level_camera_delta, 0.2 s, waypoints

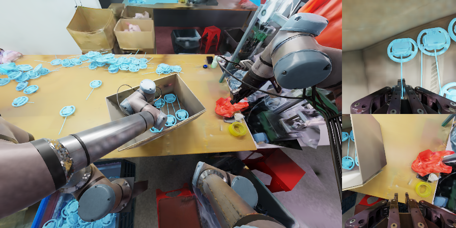R 333 403 322, 0 100 0, 96 0 29, 20. L -162 667 406, -19 98 9, 96 17 20, 4. Camera 755, 2 86 51, 100 -3 0

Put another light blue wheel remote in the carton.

R500500499501500499499 L506476490500500500516
